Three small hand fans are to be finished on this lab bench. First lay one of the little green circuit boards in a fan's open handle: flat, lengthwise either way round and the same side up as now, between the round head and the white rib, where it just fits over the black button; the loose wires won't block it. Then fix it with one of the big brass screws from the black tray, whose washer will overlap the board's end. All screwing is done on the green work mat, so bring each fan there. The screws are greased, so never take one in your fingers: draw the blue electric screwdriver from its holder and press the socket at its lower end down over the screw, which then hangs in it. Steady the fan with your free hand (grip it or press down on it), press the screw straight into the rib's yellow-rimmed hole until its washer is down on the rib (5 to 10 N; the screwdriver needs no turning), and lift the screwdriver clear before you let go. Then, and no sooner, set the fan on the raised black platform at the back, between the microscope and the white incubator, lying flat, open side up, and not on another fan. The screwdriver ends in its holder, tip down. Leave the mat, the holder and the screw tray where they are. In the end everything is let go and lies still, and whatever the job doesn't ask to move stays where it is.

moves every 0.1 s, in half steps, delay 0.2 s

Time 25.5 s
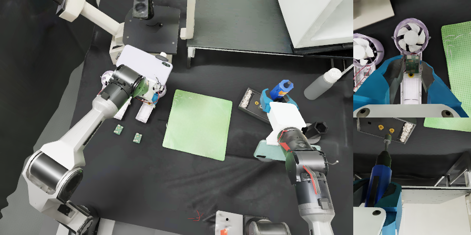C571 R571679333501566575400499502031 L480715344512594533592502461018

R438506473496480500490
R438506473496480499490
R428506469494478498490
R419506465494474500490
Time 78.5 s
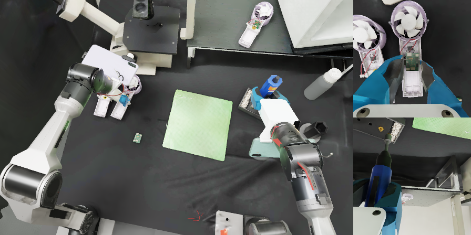C571 R563677333496568573400501493031 L454715341511596528591501459018

R419514454496474499490 L504488512
R420514453496474499490 L503492510
R422514453496474500490 L502496505
R427514456496476500490
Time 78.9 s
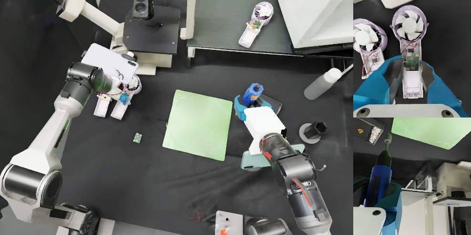C571 R548676326485568572402501478031 L455714343511595529591502459018

R424514469494476498490
R419518480494474498490
R431516489494478498490
R446510511497484497490
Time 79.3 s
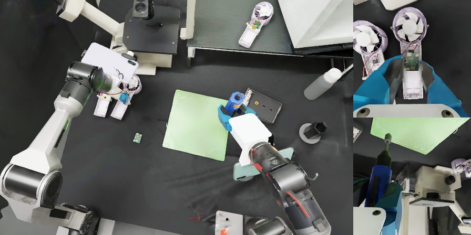C571 R535677320474569568407501464031 L455714343511595529591502459018

R454504524499488497490
R460500529500490500490
R465498529502490501490
R468496526502492501490
